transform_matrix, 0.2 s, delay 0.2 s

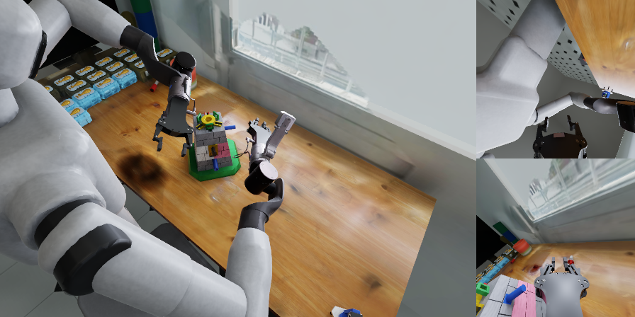R 559 -69 135, 76 63 -14, 50 -71 -49, 22. L 231 -57 276, -71 -67 -22, 68 -56 -48, 51. Camera 49 -447 735, 45 43 -78, 69 -73 0
right matrix: 0.408 0.503 0.761 0.559 -0.300 -0.714 0.633 -0.069 0.862 -0.486 -0.141 0.135; gripper: 0.022
left matrix: -0.194 0.676 -0.711 0.231 0.494 -0.559 -0.666 -0.057 -0.848 -0.480 -0.225 0.276; gripper: 0.051

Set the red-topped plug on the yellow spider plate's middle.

right matrix: 0.198 0.583 0.788 0.574 -0.109 -0.786 0.609 -0.070 0.974 -0.206 -0.092 0.141; gripper: 0.023
left matrix: -0.460 0.573 -0.679 0.217 0.367 -0.573 -0.732 -0.058 -0.809 -0.586 0.053 0.294; gripper: 0.052
